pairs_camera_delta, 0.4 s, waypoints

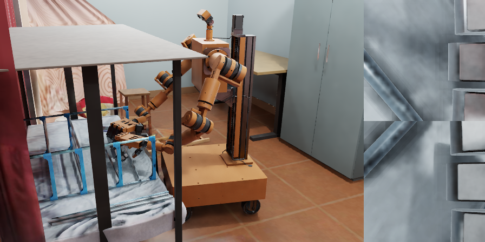R -362 170 2225, 0 94 35, 99 -5 13, 28, tips -134 -56 128, -127 -89 126, -104 -116 124, -82 -141 111. L -319 216 2106, 2 94 35, -90 16 -40, 28, tips -133 63 126, -124 97 123, -99 122 123, -76 147 112. Base. Camera 964, 0 -94 -34

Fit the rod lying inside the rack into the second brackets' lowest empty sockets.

R: position x=+1 y=+5 z=+2 rotation rx=+0.1 ry=+0.0 rz=-0.1 grip=-1 thumb thumb_x=+0 thumb_y=+0 thumb_z=+0 middle middle_x=-1 middle_y=-1 middle_z=+0 ring ring_x=+0 ring_y=+0 ring_z=+0 | L: position x=-1 y=+3 z=+2 rotation rx=+0.0 ry=+0.1 rz=+0.1 grip=-1 index index_x=-1 index_y=+1 index_z=+0 middle middle_x=-1 middle_y=+1 middle_z=+0 ring ring_x=+0 ring_y=+0 ring_z=+0 | base forward=+0 left=+0 turn_left=+0.0
